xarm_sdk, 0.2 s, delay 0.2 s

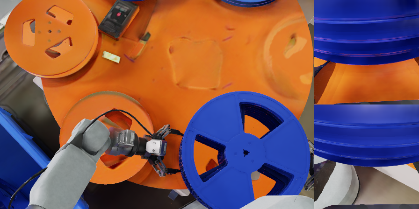R 85 -320 17, 45 67 -59, 83 -56 0, 100. L 249 -79 20, -49 -71 -51, -83 56 1, 100. Camera 178 54 1206, 20 -11 -97, -48 -88 0
right.set_servo_cartesian([85.0, -320.0, 17.3, -179.6, -53.6, 55.6])
right.set_gripper_position(850)
left.set_servo_cartesian([249.0, -79.2, 20.1, 179.4, -59.4, -123.7])
left.set_gripper_position(843)

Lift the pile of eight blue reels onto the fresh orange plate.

right.set_servo_cartesian([101.1, -307.9, 56.9, -180.3, -54.7, 58.0])
left.set_servo_cartesian([254.9, -76.3, 66.0, 181.8, -61.1, -124.6])
left.set_gripper_position(850)
